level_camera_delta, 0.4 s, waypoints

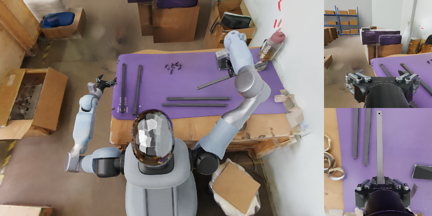R 445 930 735, 27 96 1, -12 2 99, 21. L -390 992 787, 22 30 93, 97 0 -23, 103. Camera 1111, -1 89 46, 100 1 0

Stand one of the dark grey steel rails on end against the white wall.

R643440501505503465479
